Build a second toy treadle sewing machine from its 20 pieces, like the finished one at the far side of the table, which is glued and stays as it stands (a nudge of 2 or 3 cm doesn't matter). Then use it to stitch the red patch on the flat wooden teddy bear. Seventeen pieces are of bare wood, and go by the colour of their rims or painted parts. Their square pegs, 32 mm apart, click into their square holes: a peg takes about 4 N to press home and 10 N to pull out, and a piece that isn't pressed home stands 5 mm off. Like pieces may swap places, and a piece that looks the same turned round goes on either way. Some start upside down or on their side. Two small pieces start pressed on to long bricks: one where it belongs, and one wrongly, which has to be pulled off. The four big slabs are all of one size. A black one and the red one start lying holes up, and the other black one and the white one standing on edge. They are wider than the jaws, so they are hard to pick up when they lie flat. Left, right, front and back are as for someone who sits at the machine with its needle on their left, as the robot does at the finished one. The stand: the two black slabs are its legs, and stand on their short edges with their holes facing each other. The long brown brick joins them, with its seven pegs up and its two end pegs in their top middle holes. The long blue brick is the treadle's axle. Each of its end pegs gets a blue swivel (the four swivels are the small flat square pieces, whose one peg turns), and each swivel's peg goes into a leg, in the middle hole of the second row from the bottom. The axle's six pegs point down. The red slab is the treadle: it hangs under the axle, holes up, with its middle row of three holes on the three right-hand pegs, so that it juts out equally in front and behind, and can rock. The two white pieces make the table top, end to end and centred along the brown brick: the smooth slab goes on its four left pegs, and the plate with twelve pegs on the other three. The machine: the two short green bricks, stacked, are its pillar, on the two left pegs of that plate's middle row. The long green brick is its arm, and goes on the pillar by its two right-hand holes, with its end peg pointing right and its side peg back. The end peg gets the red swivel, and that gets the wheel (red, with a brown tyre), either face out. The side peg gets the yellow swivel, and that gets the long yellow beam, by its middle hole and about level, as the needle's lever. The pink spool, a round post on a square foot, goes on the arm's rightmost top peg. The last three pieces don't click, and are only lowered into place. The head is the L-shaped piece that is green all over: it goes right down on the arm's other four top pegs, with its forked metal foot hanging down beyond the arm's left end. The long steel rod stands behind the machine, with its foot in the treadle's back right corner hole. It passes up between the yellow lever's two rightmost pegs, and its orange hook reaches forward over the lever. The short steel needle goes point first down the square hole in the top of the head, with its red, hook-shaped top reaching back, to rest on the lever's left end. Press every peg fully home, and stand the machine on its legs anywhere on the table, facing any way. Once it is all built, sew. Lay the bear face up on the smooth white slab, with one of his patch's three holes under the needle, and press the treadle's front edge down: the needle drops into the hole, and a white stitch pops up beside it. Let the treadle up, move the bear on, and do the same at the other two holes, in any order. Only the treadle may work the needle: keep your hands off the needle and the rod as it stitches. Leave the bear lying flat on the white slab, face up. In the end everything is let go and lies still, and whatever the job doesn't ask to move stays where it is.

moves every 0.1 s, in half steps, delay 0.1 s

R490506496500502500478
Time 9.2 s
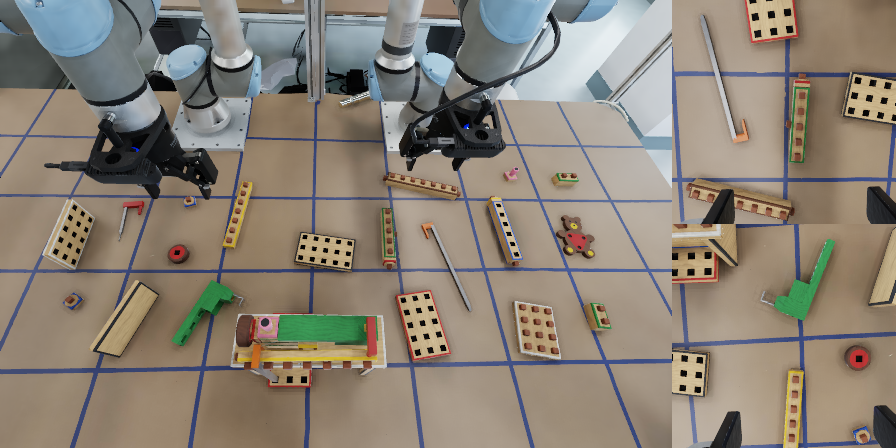C560 R436622331502600494400502500088 L553620351499600503400499496088

R480512494502504500478
R470518490502504500478
R472518490
R468520490504504500484
R468522490504506498500
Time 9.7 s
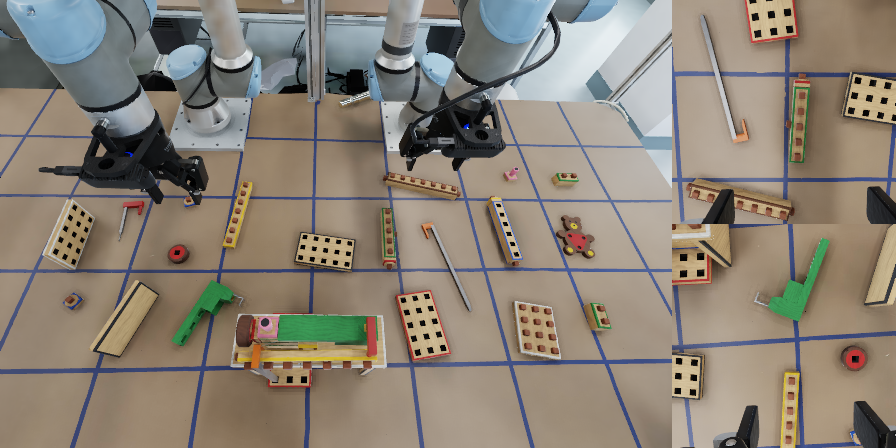C560 R433624330502600495400502501066 L553620351499600503400499496088

R464524488504506498500
R462524488504508498500
R460526486504508498500
R460526486504508500500
R466522488504506500500
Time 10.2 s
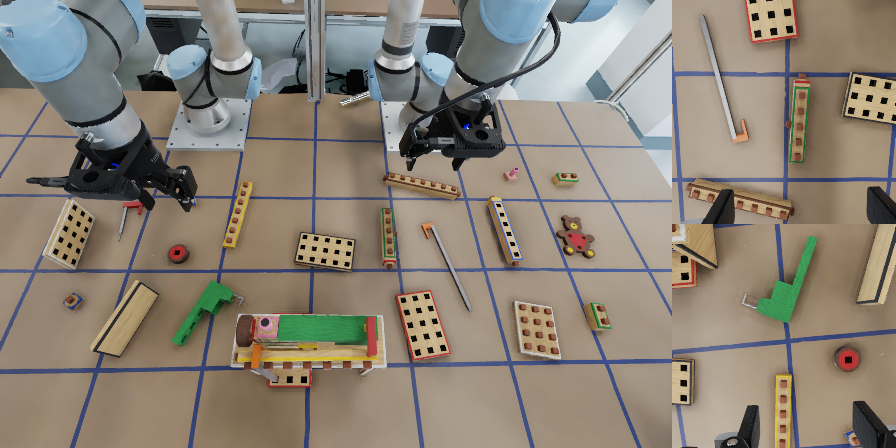C560 R428628329503600497400503505065 L553620351499600503400499496088

R466522488504506500500
R464522488504506500500
R462524488504506500500
R460524488504506498500
R458526488504506498500
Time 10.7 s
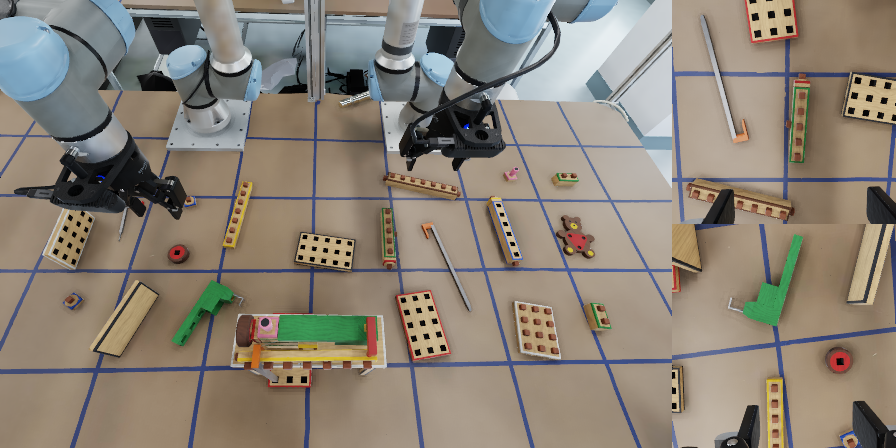C560 R423631327503600499400503508065 L553620351499600503400499496088

R458526486504506498500
R460526486504506498500
R462524486504506500500
R462524488504506500500
R462524488504506500500
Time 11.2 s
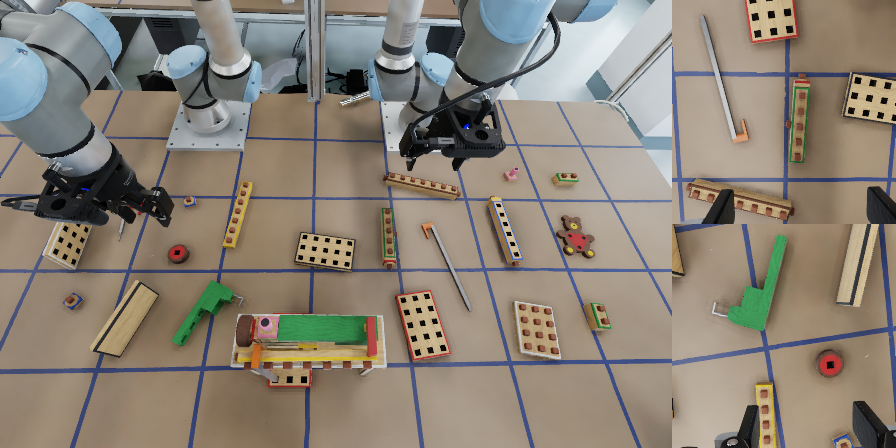C560 R417635325503600501401503511065 L553620351499600503400499496088

R460524486502506500500
R458524486502508500500
R458524486502508500500
R458526486504508500500
R458526486504508498500
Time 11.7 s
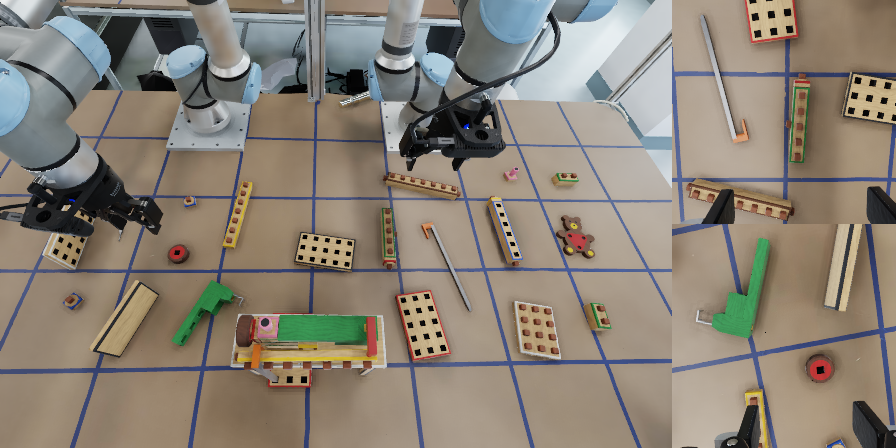C560 R411638323504600503401503515065 L553620351499600503400499496088

R462524488504506498500
R462524486504506498500
R462522486504506498500
R460524486504506500500
R460524484504506500500
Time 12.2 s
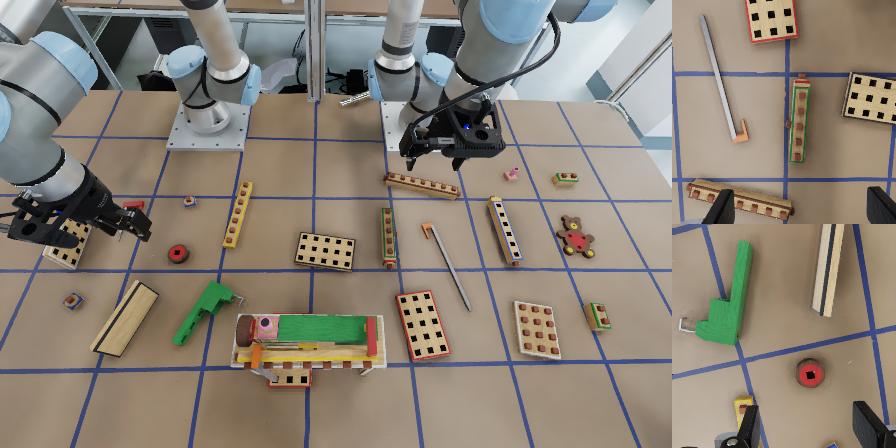C560 R405642322504600505402504518065 L553620351499600503400499496088

R458524486504506500500
R458524484504506500500
R458524484504508500500
R460522486502506500500
R460522486502506500500
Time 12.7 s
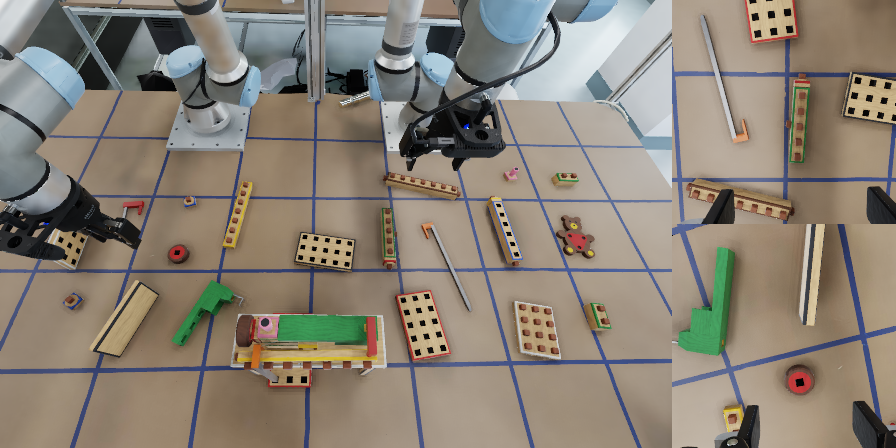C560 R399646320505600507402503522065 L553620351499600503400499496088

R460522486502506500500
R460524486504506500500
R458524486504508498500
R458524486504508498500
R458524486504508498500
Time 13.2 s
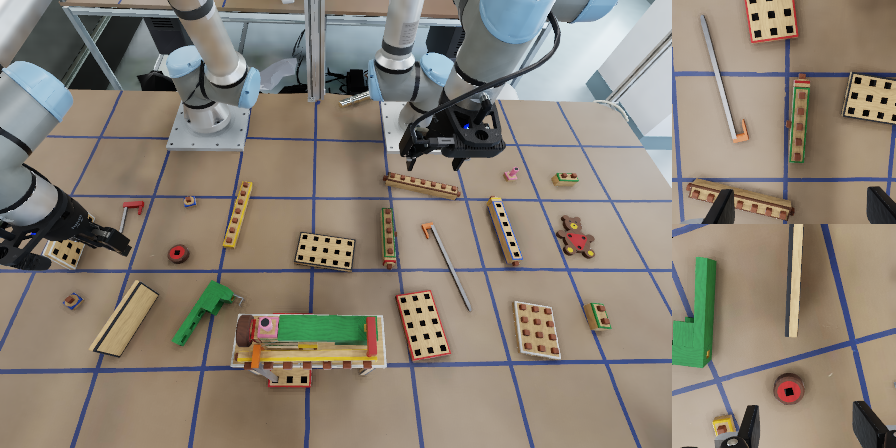C560 R394649318505600508403503525065 L553620351499600503400499496088

R458526486504508498500
R462524486504506500500
R462524486504506500500
R462524486504506500500
R460524488504506500500
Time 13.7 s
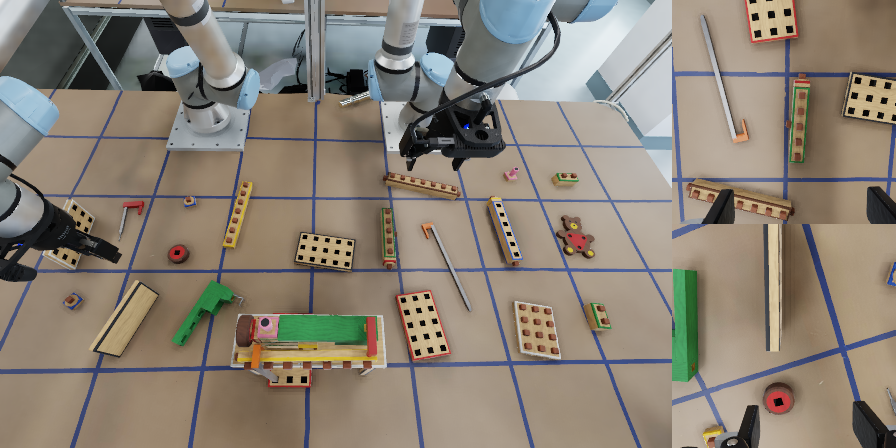C560 R387653316506599510404503528065 L553620351499600503400499496088

R458524488504506500500
R458524488504508500500
R458524486504508500500
R458524486504508498500
R462522486504506498500
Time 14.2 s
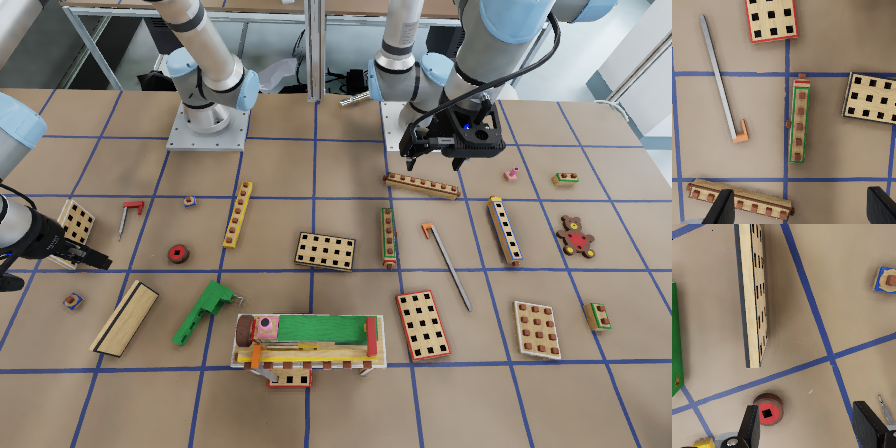C560 R381657314507599512405503532065 L553620351499600503400499496088

R460522488504506498500
R462524486504506498500
R460524486504506500500
R460524486504506500500
R458524486504508500500
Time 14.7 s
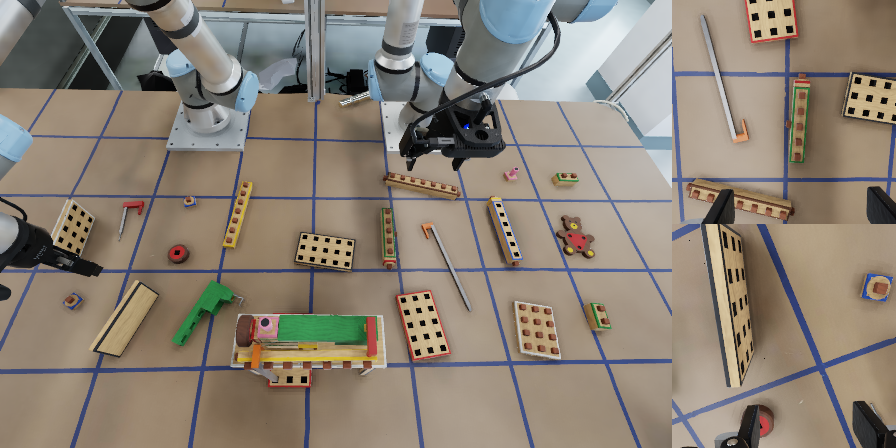C560 R376660312508599514406503535065 L553620351499600503400499496088

R458526486504508500500
R458526486504508500500
R460524488502506500500
R460524488504506500500
R460524488504506500500
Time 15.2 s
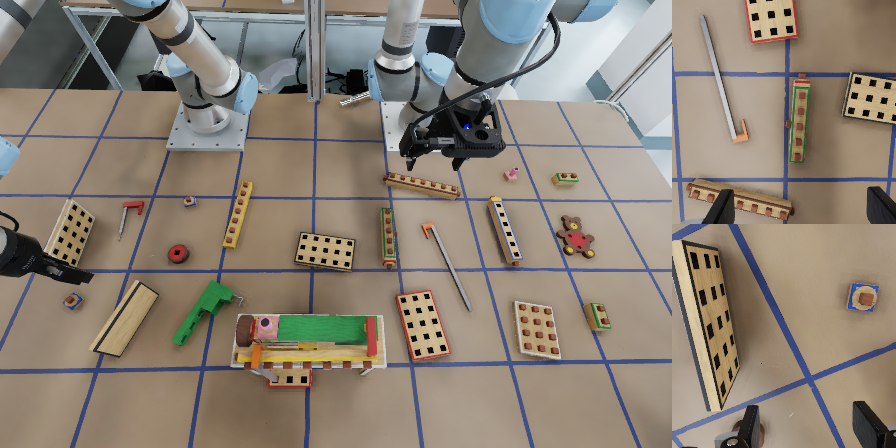C560 R370664310509598515408502538065 L553620351499600503400499496088

R460524486504506498500
R460524486504508498500
R458524486504508498500
R458524486504508500500
R458526486504508500500
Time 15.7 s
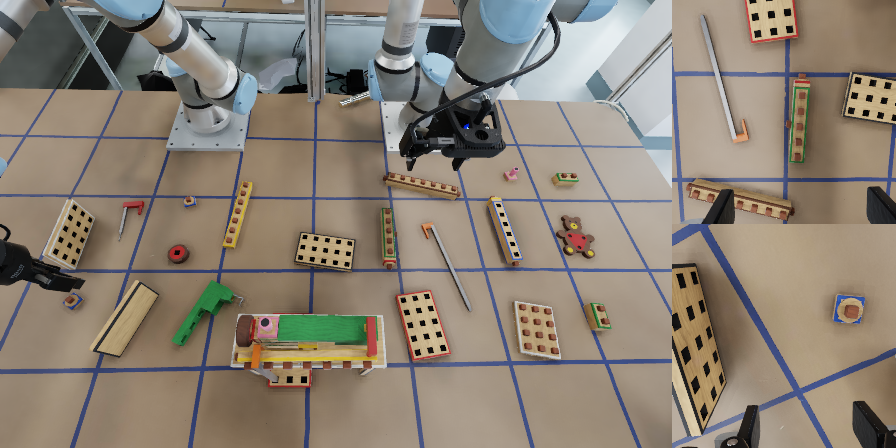C560 R364668308510598517409502541065 L553620351499600503400499496088

R462524488504506500500
R460524488504506500500
R460524488504506500500
R460524488504506498500
R460526488504506498500
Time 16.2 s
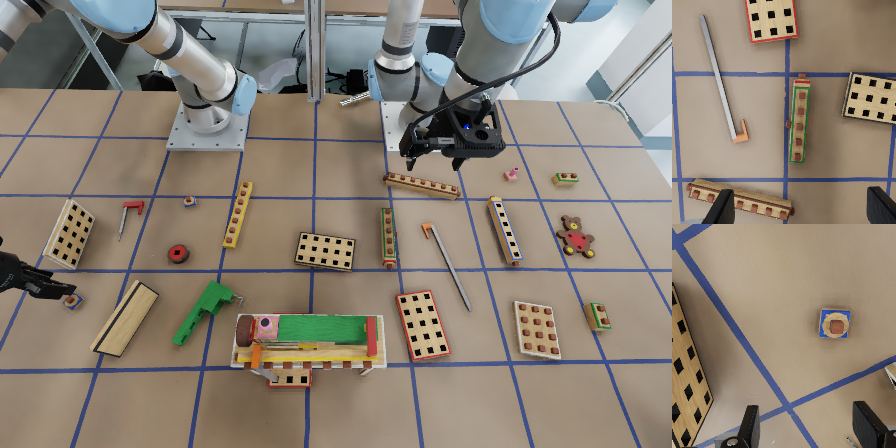C560 R359671307511598519410501544065 L553620351499600503400499496088

R460526488504506498500
R460526488504508500500
R460526488504508500500
R462524488502508500500
R470518490
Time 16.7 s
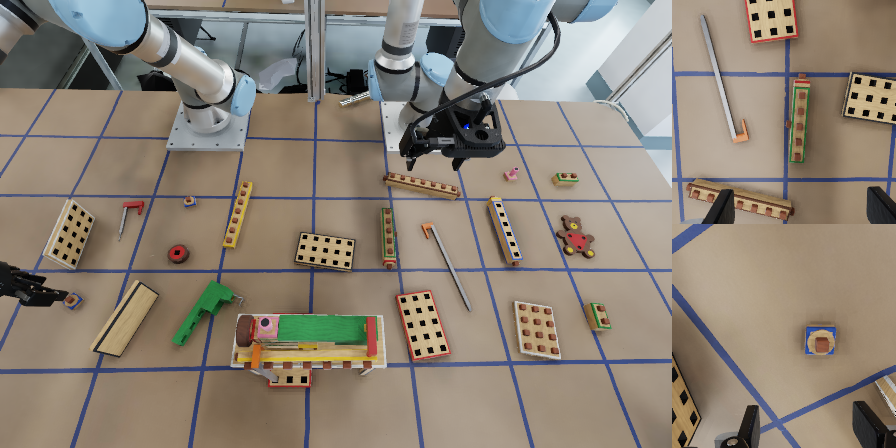C560 R352676305512597520412501548065 L553620351499600503400499496088

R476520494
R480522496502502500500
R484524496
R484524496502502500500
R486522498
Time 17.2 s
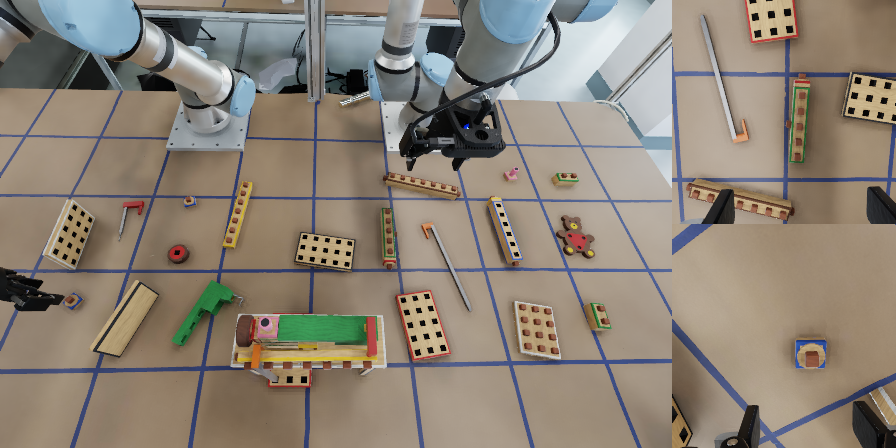C560 R349679304512597521413501549065 L553620351499600503400499496088

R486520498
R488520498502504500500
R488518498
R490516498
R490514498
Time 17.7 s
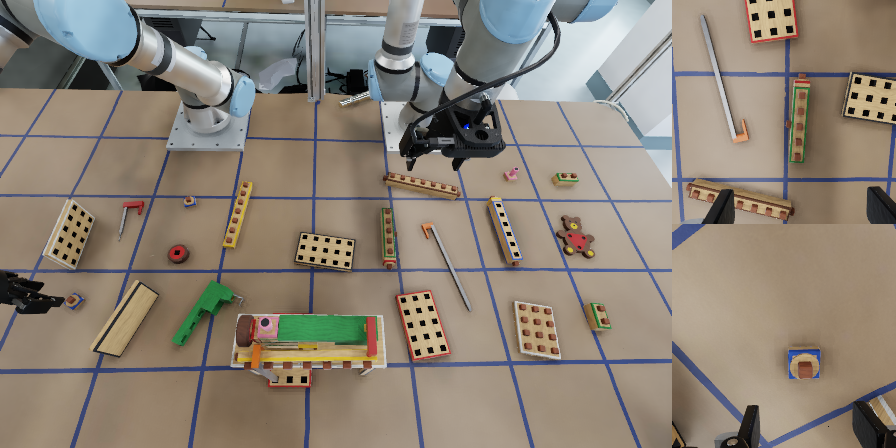C560 R348682304513597522414500550065 L553620351499600503400499496088

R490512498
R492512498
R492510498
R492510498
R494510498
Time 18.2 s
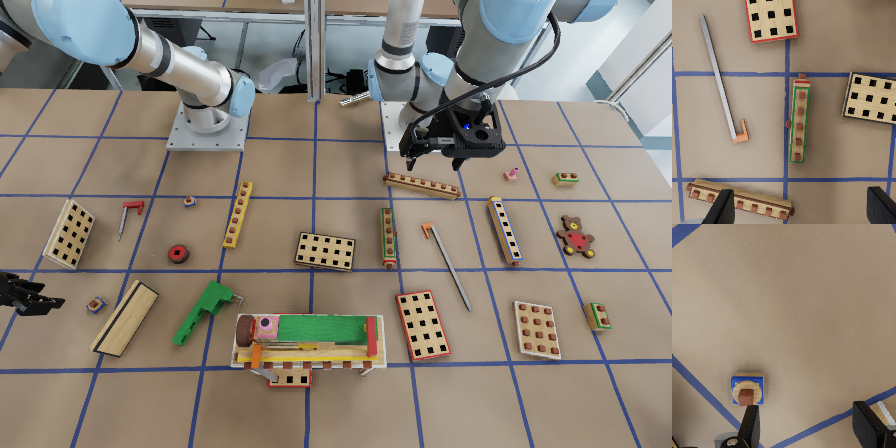C560 R347683304513597522414500551065 L553620351499600503400499496088

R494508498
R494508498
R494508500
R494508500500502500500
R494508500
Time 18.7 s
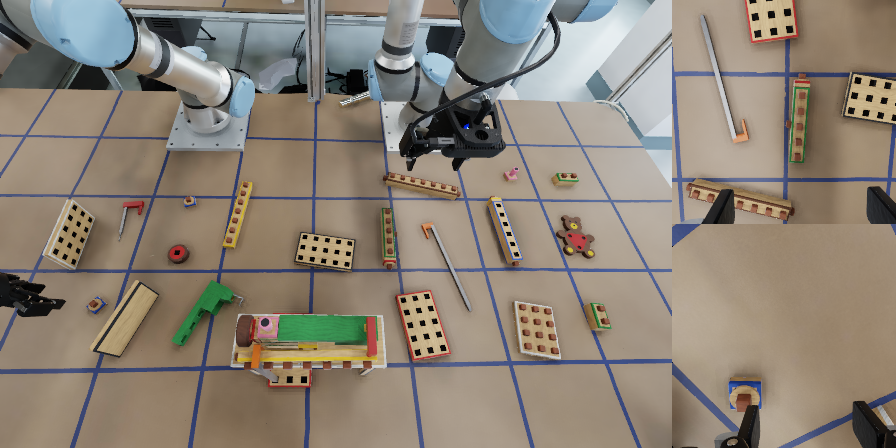C560 R346685304513597522414500551065 L553620351499600503400499496088

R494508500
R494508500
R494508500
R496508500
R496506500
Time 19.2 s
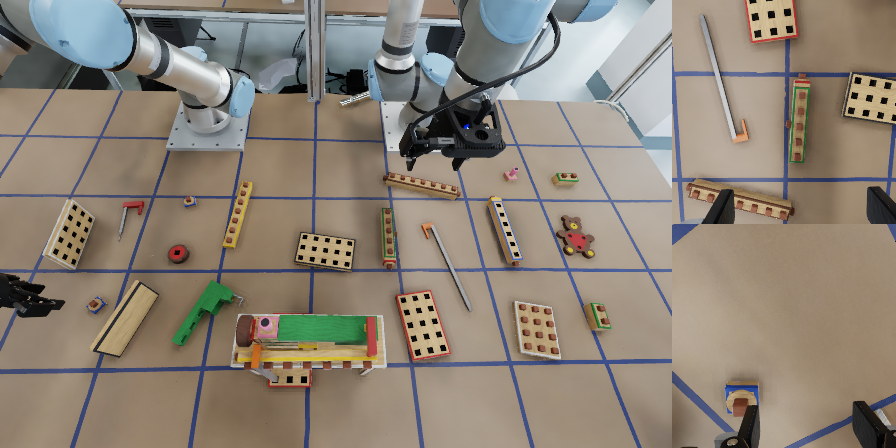C560 R345686304513597522414500551065 L553620351499600503400499496088

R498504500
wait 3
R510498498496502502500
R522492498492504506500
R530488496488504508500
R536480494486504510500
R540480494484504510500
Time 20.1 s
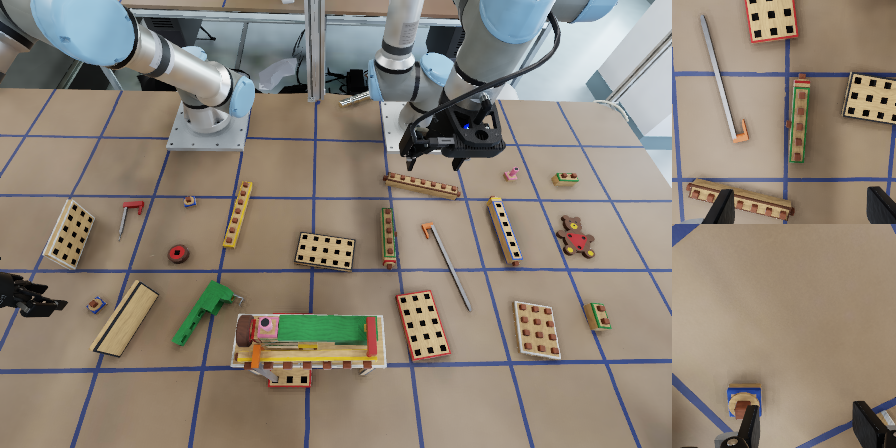C560 R347686303512597519415500552065 L553620351499600503400499496088

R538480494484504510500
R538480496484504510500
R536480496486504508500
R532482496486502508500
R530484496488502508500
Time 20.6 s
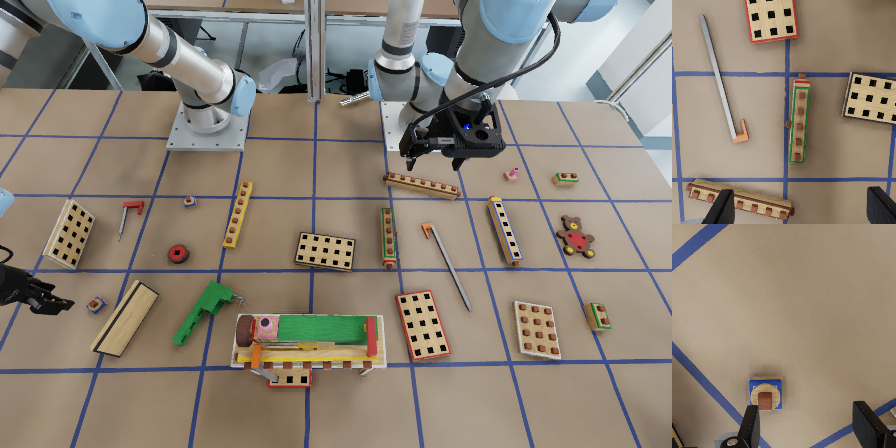C560 R352684303507599511416500554065 L553620351499600503400499496088

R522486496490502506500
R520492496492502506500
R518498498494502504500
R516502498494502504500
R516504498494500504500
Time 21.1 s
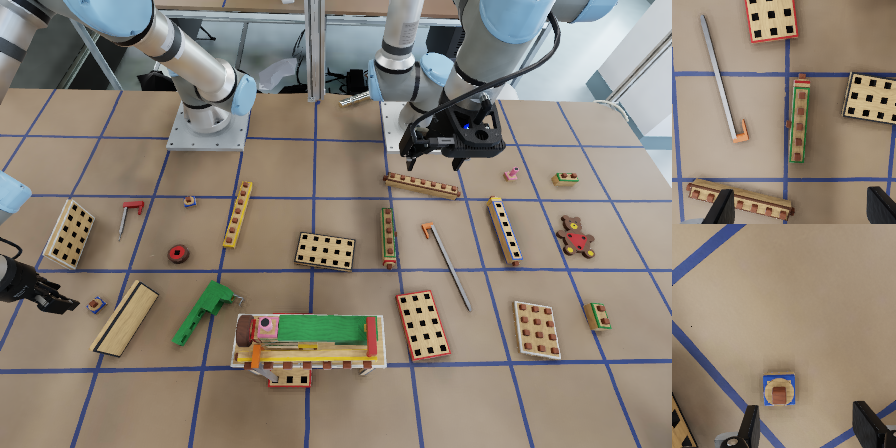C560 R356683302504600507417500555065 L553620351499600503400499496088

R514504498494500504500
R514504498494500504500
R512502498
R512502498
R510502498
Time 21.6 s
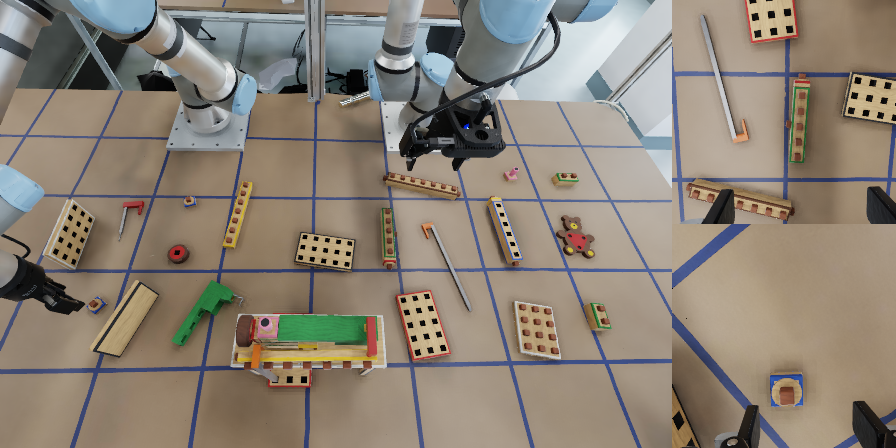C560 R358684302503600504417500556065 L553620351499600503400499496088

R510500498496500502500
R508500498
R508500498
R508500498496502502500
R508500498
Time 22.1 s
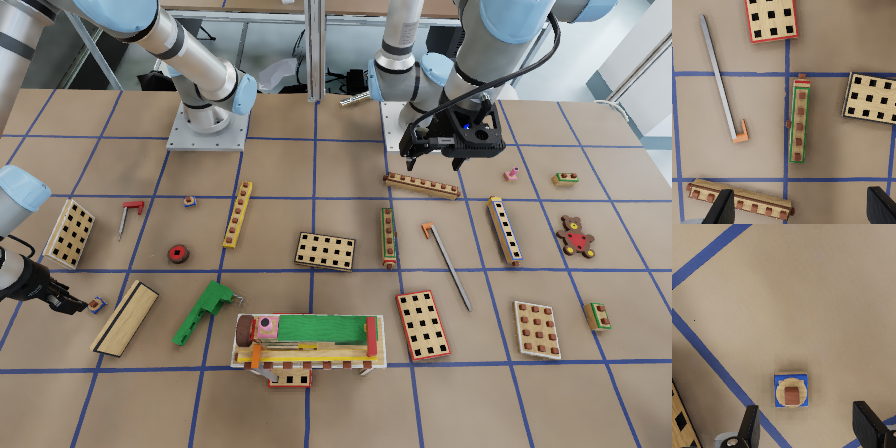C560 R359685302502600503417500556065 L553620351499600503400499496088

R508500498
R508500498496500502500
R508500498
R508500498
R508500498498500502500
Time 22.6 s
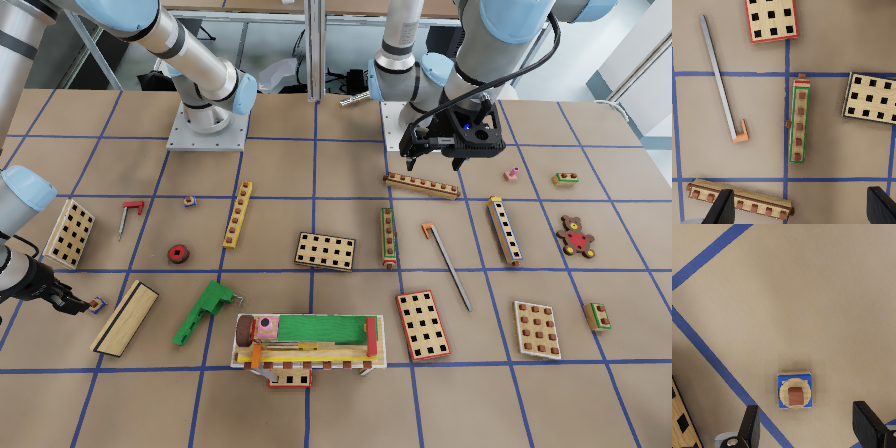C560 R359686302501600501417500556065 L553620351499600503400499496088

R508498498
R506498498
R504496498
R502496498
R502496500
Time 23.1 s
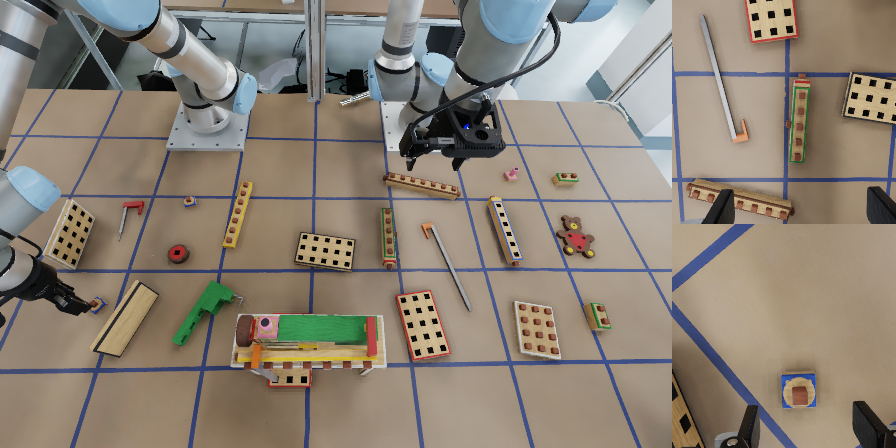C560 R360686302501600501417500556065 L553620351499600503400499496088

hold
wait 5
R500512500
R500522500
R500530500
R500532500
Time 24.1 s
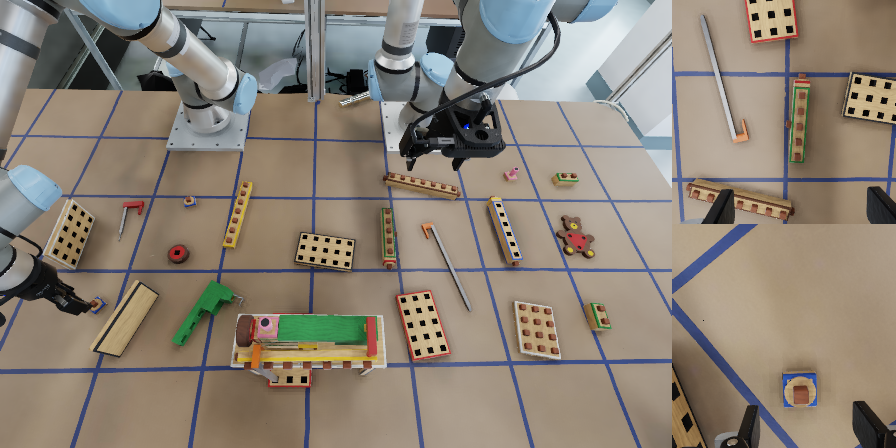C560 R361687302500600500417500556065 L553620351499600503400499496088

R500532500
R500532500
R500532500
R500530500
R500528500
